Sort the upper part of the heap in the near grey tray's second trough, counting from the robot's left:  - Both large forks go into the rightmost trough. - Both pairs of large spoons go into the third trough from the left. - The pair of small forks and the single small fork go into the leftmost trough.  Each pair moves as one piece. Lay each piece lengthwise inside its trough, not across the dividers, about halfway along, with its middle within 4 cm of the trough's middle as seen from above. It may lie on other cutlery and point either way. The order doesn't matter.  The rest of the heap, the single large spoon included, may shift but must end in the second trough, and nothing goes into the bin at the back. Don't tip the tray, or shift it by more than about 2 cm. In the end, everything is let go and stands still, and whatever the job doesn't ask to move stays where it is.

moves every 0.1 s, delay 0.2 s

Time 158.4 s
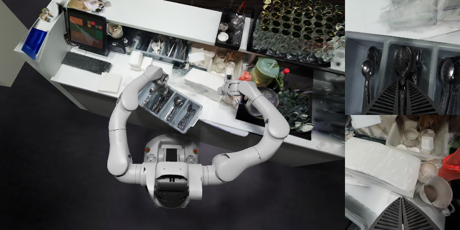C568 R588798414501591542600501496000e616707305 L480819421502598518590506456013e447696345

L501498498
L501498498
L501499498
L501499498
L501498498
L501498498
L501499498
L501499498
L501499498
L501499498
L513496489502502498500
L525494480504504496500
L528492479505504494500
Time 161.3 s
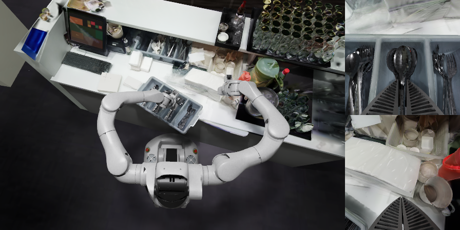C568 R588798414501591542600501496000e616707305 L504826400521592532583500445013e425696345

L500506501
L500506501
L500506501
L500505501
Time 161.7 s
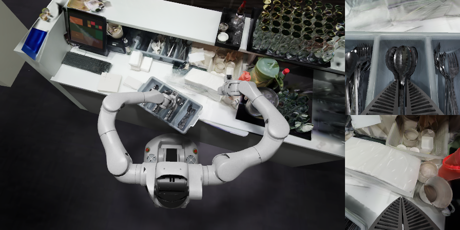C568 R588798414501591542600501496000e616707305 L504829400521592532583500445013e425698345

L500503501
L499502501
L499501501
hold
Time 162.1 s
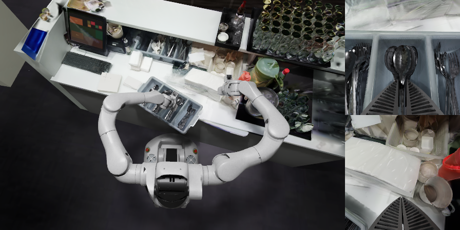C568 R588798414501591542600501496000e616707305 L505830400522592532583500445013e426699345

L499501501e498505500
L499501501e498505500
L497502500
L497502500
L497502500
L497501501
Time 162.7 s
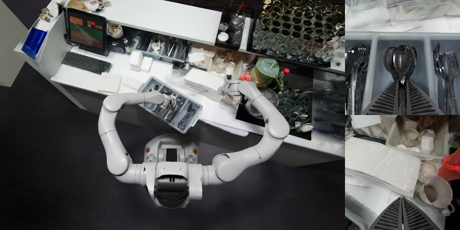C568 R588798414501591542600501496000e616707305 L505830400522592532583499445013e425699345

L497501501
L498501500
L498501500
L498501500
L498501500500500501514
L498501501500500501512
L499501500500500500507
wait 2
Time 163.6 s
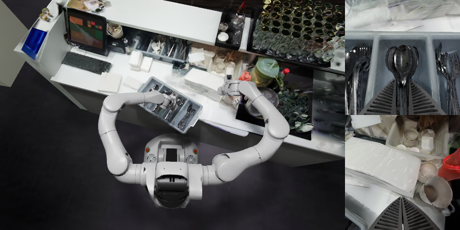C568 R588798414501591542600501496000e616707305 L504830400521592532583500445023e425699345

hold
L498480501
L495460503
L485461512496497504500
L475474518492495508500
L483485515495497506500e515494502
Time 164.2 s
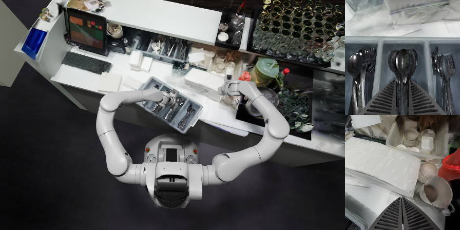C568 R588798414501591542600501496000e616707305 L501820401519594529584500446023e425694344

L485493513495498505500e516501503
L478502511492496506500
L480501512493496505500
L487501508495498503500
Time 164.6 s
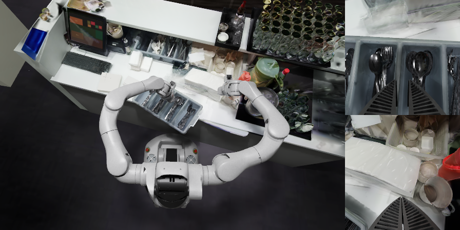C568 R588798414501591542600501496000e616707305 L493816407510597523586503450023e431692344

L492505504496498502500
L493509504497499503500
L495509503498499502500
L496508502
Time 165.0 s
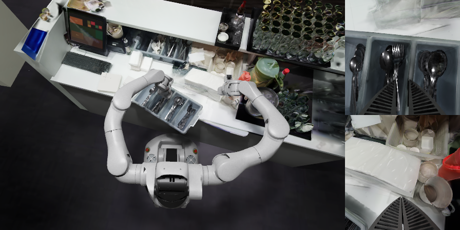C568 R588798414501591542600501496000e616707305 L487818412504599516588504453023e439694345

L496506501499500501500
L496505501498500502500
L497505501
L498505501
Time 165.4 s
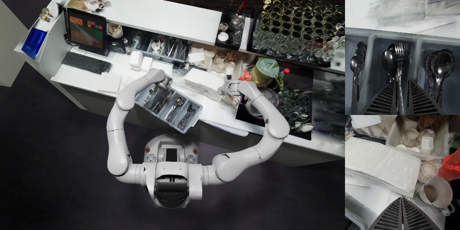C568 R588798414501591542600501496000e616707305 L486820413502599515589505454023e443696346

L497505501499499501500
L497503501e513501499
Le510498499
L505496502
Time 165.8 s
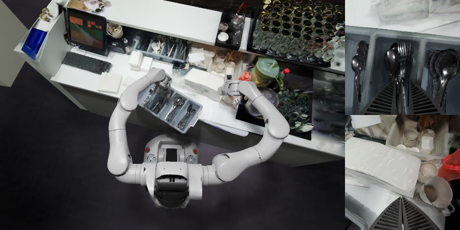C568 R588798414501591542600501496000e616707305 L484822413500599514589506454023e446698346

L504497502
L503499501
L503499501
L503499501
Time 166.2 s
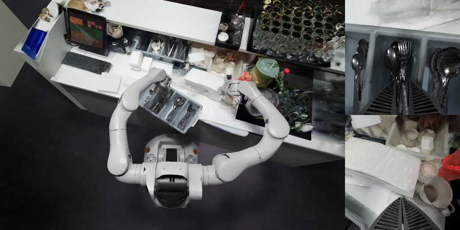C568 R588798414501591542600501496000e616707305 L484823413500599513589506454023e448697346

L502499501
L502499500
L502499500
L502499500
L502499501
L501499501
L501499501
L501499501
L502504504501499501495
L503508506502498502495
L504510505502497502500
L503506503
L503505502
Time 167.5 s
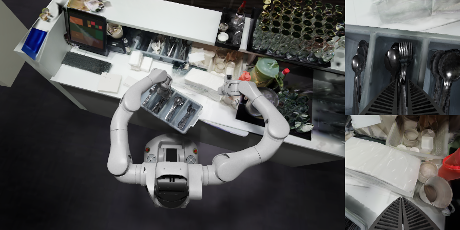C568 R588798414501591542600501496000e616707305 L484824414498599515589509456018e450699346

L502505501
L501506501
L501506502e508503499
L501506503e509503499
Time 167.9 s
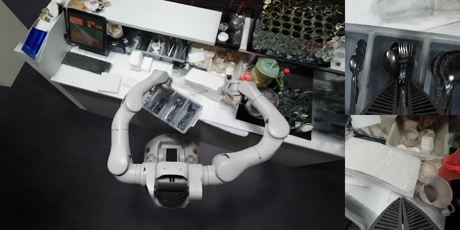C568 R588798414501591542600501496000e616707305 L485827415497599515590509457018e451700346

L505502504
L503501503
L501500502
hold
